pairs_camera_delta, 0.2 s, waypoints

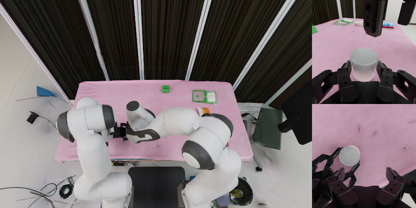R -124 186 1147, -1 54 84, 84 46 -29, 85. L -162 196 1228, 90 -2 44, 27 82 -51, 50. Camera 1199, 2 -54 -84

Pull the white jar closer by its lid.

R: rotation rx=-0.1 ry=+0.0 rz=+0.1 | L: position x=+15 y=+14 z=-6 rotation rx=-0.1 ry=+1.8 rz=+2.9 grip=-40
